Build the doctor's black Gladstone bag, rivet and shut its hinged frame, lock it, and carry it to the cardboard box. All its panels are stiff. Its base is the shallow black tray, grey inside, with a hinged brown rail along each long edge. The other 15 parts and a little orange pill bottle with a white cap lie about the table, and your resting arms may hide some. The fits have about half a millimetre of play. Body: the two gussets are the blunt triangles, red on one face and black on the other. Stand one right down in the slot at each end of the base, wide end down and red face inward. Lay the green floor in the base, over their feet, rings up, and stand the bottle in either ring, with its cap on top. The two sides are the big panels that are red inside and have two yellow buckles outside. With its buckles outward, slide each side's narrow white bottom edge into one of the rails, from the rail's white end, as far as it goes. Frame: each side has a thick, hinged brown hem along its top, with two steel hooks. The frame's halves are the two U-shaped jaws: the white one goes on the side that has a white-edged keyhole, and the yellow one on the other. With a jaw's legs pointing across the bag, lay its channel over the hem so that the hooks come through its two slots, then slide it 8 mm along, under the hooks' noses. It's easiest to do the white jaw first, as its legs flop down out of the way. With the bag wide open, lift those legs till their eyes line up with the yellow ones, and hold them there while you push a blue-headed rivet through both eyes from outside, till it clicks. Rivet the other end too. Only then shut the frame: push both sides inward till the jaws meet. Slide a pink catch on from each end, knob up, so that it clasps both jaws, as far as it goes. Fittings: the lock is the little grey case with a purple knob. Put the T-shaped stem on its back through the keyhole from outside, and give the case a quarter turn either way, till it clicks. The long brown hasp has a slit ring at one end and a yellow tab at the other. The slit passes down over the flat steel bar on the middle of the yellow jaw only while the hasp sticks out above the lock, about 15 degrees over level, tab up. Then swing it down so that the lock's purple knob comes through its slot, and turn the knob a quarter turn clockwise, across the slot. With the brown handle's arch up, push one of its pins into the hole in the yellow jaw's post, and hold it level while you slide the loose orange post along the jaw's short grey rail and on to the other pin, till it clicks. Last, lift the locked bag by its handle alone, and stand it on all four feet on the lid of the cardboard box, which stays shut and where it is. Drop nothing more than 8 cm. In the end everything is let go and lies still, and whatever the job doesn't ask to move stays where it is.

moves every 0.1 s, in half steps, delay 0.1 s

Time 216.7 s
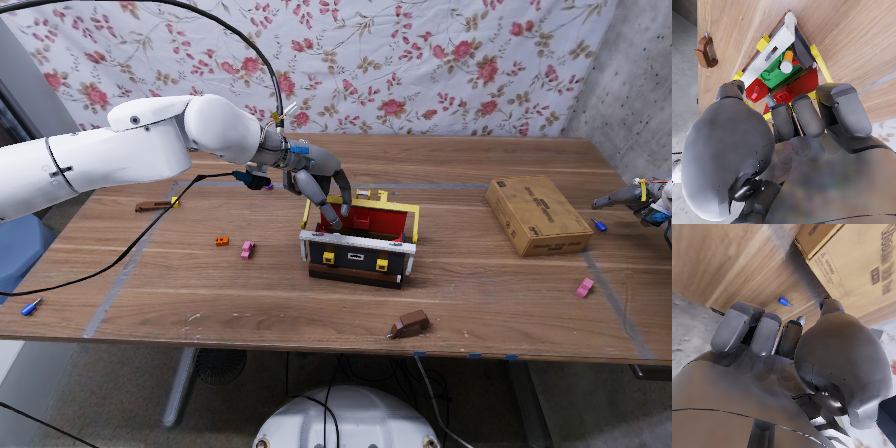C547 R647631384476590537405487472033e626565259 L501613358527588461524533591039e395553291

R537522507497502489500
R527520507498502493506
R525524506499500494506
R524528504499500494500
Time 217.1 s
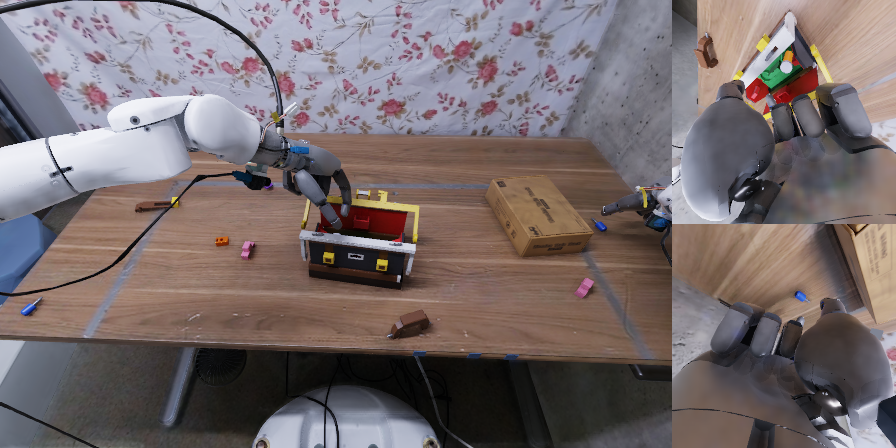C547 R655636386484593535404494473037e624566262 L501613358527588461524533592039e395553291

R520524503498502493500
R516518504
R511512505499500496500
R512510503
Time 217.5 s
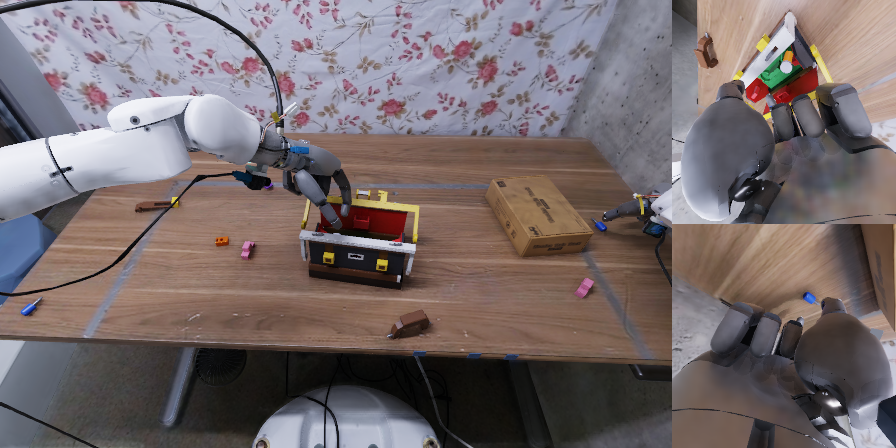C547 R659641386488594533403497474038e623568265 L501613358527588461524533592039e395553291

R512510503
R512510503499502496500
R512512501
R504508501
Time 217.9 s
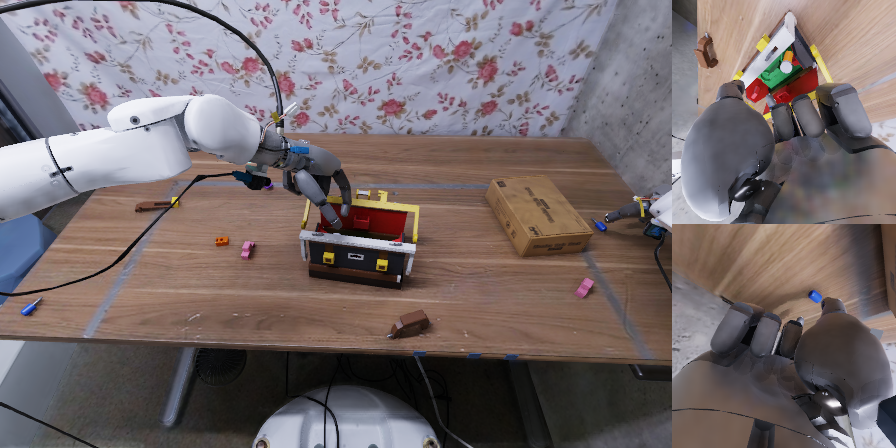C547 R661642386490594533403499474038e622568266 L501613358527588461524533592039e395553291

R502504500
hold
hold
hold
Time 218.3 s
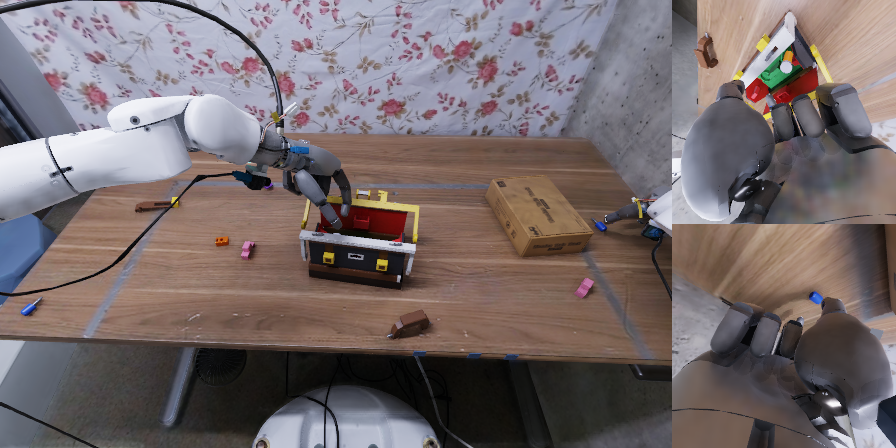C547 R661643386491594533403499475038e621569266 L501613358527588461524533592039e395553291

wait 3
R498518508 L504514493
R495532513500502500500 L507526487
R490538514 L507532481500502500500
R491522512 L506524485
R497516512500502500489 L505520489
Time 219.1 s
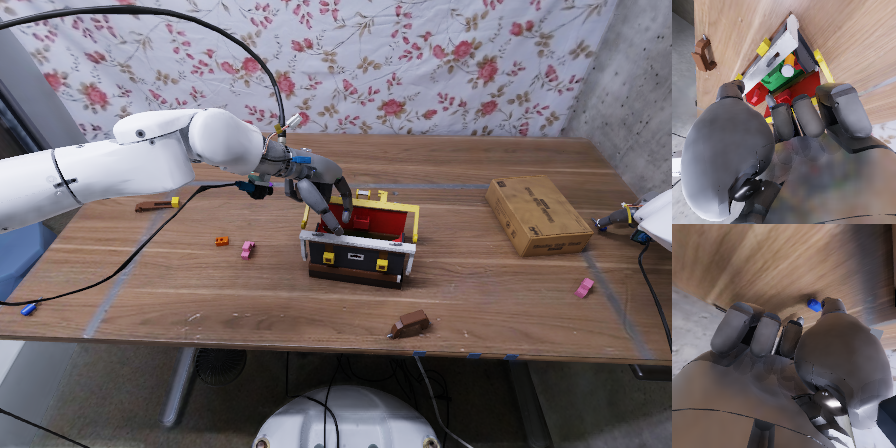C547 R661649388491594533403499475038e618572269 L502617357527588462524532592039e395555290

R500514510500502498489 L506518491
R496516509500502500495 L507518489
R494514507 L507516489
R499510506502500500489 L506514491
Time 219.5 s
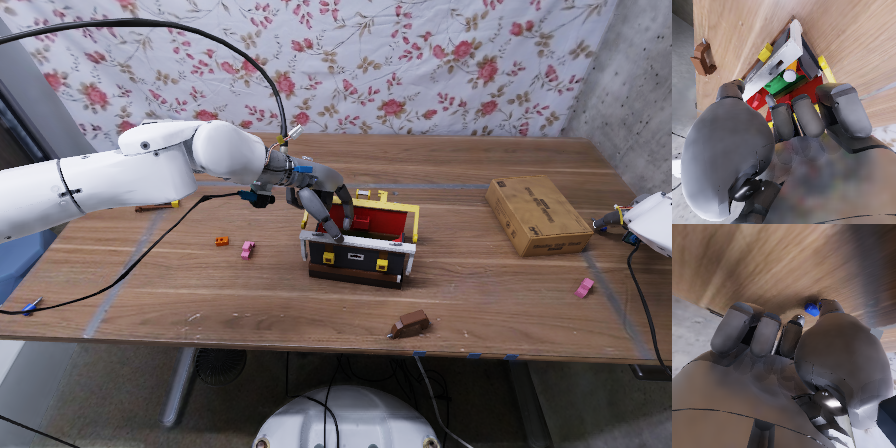C547 R660652390492594533403500477030e616573272 L502620356527589462524532592039e395556289

R499508504502500500489 L508514492
R500510500 L508514492
R500508500 L508512492
R500504500500500500483 L505508495498502500460
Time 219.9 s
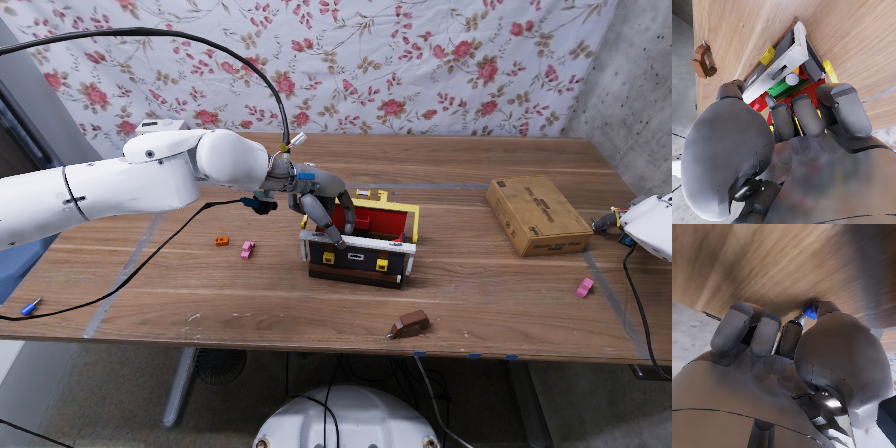C547 R660653391492594534403500477018e615574273 L503623355527589462524532592039e396557289

R498502500498500500482 L503502497498502500460
R499502498498500500491 L502500499500500500486
R498502500500500500491 L502502499500500500486
R500502498500500502491 L502502499500502500486
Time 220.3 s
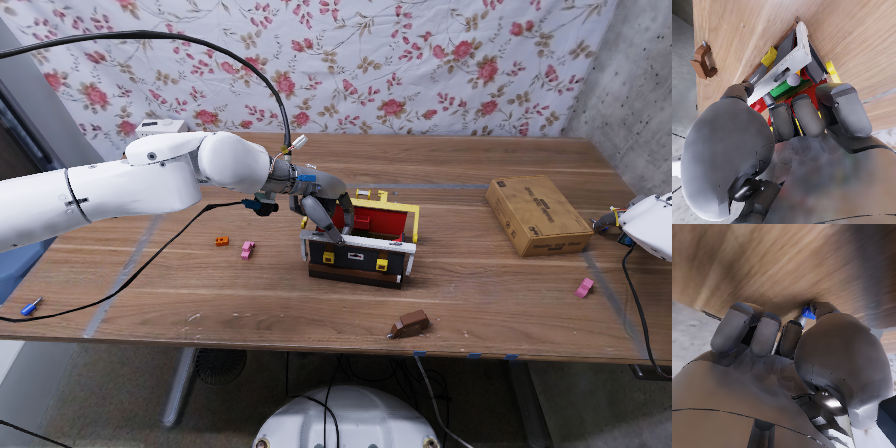C547 R660653391492594534403501477012e615574273 L503623354527588462524532592016e396557289

hold
hold
hold
hold
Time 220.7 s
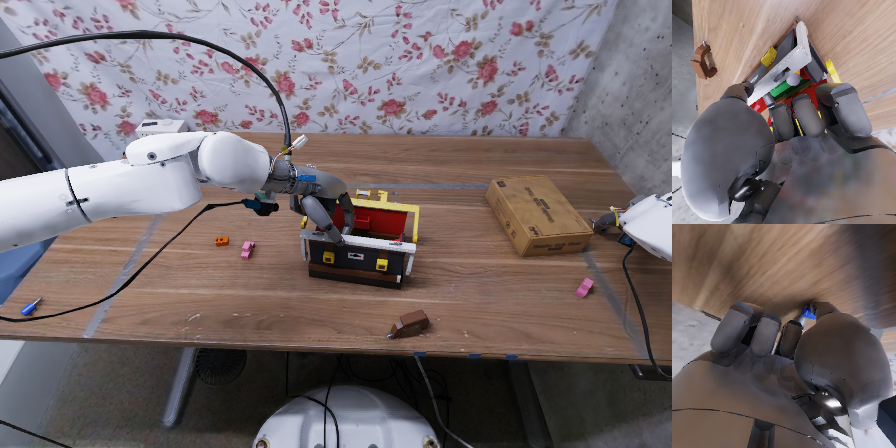C547 R660653391492594533403500476012e615574273 L503623354527589462525532592016e396558289

R499472498 L500500498513500497490
R495442497500498498491 L499498498526500496490
R497446503 L496500493517500496490
R484450498505494495491 L494500492515500497490
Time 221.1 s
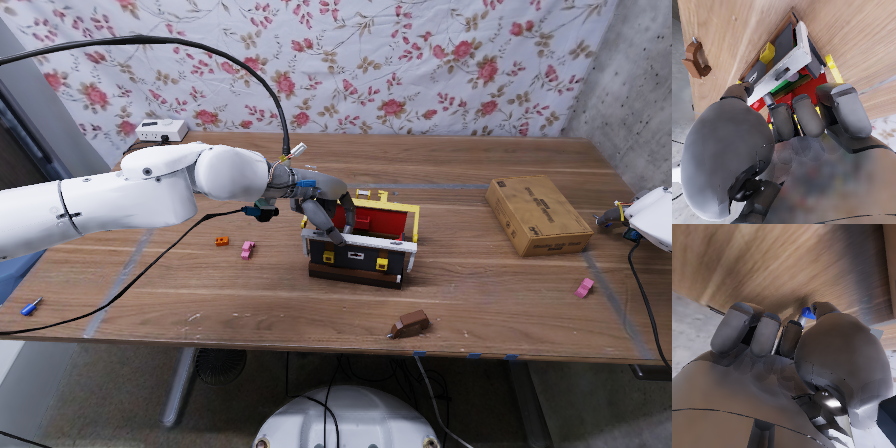C547 R659647390492594533403500476012e618572271 L504623354529591471525522594016e394558286

R464452487505490495491 L494500499519498496490
R456440485508486494491 L495500497521498497490
R451448480510484492491 L493500496521500497490
R444460474510482492491 L493500496522500495490
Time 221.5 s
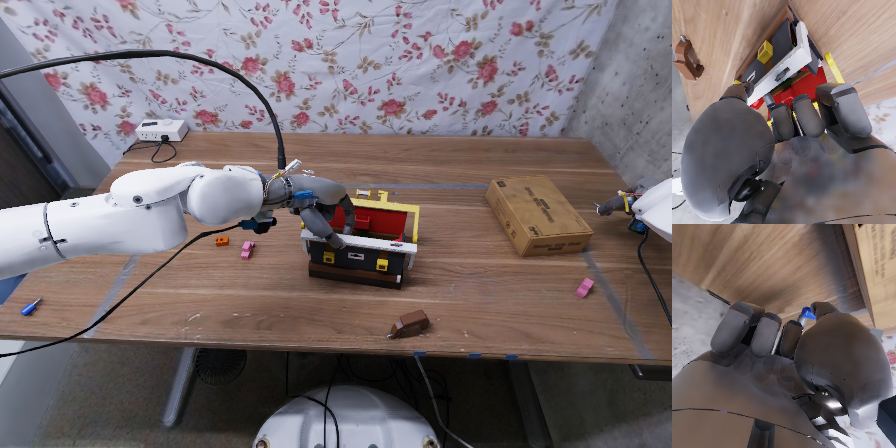C547 R652637389492592538405504470012e622569264 L504623354531594484526508596016e391558282

R437470471508482492491 L493502496522498495490
R460484478503488495491 L495502497513498497490
R456486479505488495491 L495502495513500499490
R445482479510484492491 L494500499517500498490
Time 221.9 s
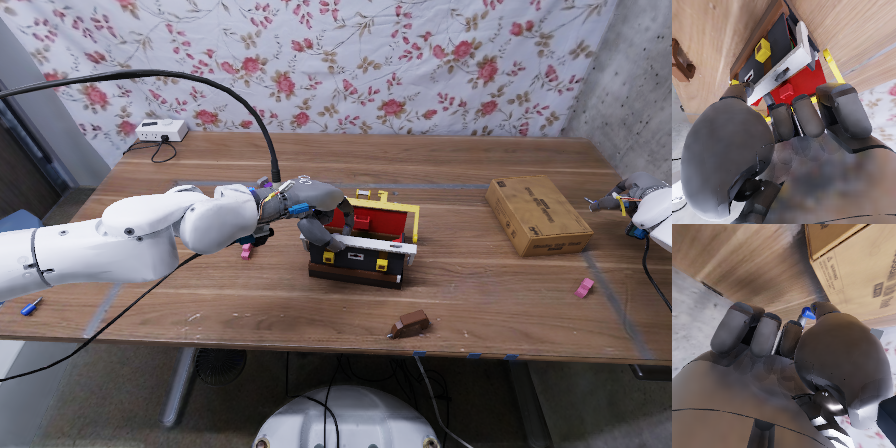C547 R642631385492591542409510461012e625567255 L503623353534594496526495597016e389559277

R428480474511480490491 L495500497519498496490
R452494476506486493491 L495502497513498497490
R452496478506486493491 L497502497515500497490
R444488478510482492491 L494500499519500496490
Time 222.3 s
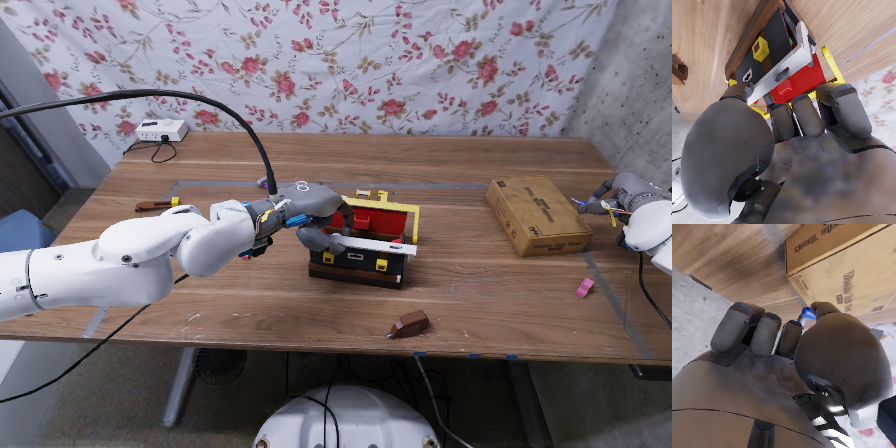C547 R632628382492588546414517452012e627565248 L503623353536593506525484595016e388560274

R426486476512478493491 L495502497519498496490
R452496478506486493491e497510468 L495502497513498497490
R452498478506486493491e495514470 L497500497513500497490
R440492477510484494491 L496500499519500496490
